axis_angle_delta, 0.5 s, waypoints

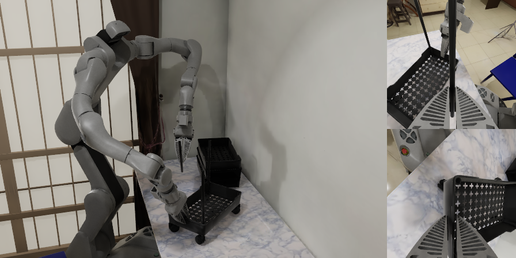R 436 -233 102, 13 49 -86, 22 83 51, 18. L 336 -9 276, 12 -57 -82, -97 -26 4, 10. Camera 972 -1612 1061, -32 88 -34, 94 34 0

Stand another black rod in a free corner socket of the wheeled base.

right position: 0.0 0.0 0.0; gripper: 1.5
left position: 0.7 -17.2 -2.4; rotation: -0.78 -0.40 0.47 36.6; gripper: 0.0
